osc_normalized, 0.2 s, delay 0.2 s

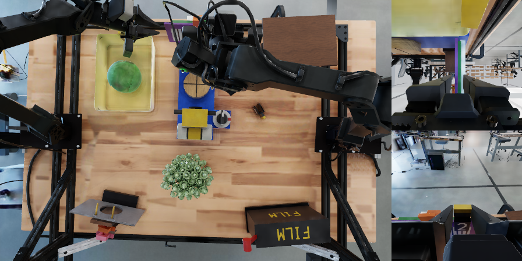R 278 -54 219, 91 -2 -42, -3 -100 -1, 23. L 300 129 127, -2 -90 -45, 100 -2 0, 14. Camera -14 -5 737, 3 2 -100, 2 -100 -2

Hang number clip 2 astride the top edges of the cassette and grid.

[0.030, 0.000, 0.001, 0.000, 0.000, 0.000, 1.00, 0.000, 0.000, 0.000, 0.000, 0.000, 0.000, 0.64]
